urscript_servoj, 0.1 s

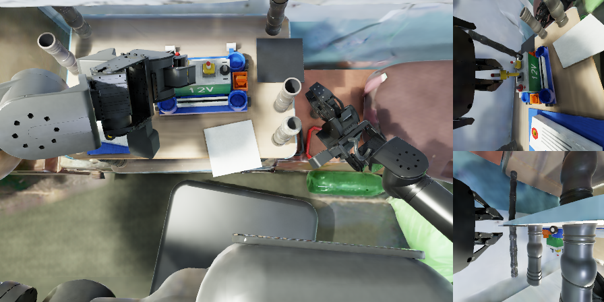R joints -6 -53 50 -95 48 -4 -29, 450 -160 6, 76 65 0, 0 0 100, 28. L joints -117 71 -127 -137 -48 -11 -47, 432 166 185, 63 -26 -73, 18 97 -19, 25. Camera 168 55 730, 16 1 -99, 5 -100 0
servoj([-0.1006, -0.9288, 0.8707, -1.6539, 0.8357, -0.0699, -0.5124]) # right
rq_move(187) # right
servoj([-2.0488, 1.2448, -2.2146, -2.3985, -0.8463, -0.1924, -0.8286]) # left
rq_move(195) # left

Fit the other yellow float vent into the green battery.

servoj([-2.0571, 1.2331, -2.2324, -2.3899, -0.9940, -0.2689, -0.7660]) # left
rq_move(221) # left
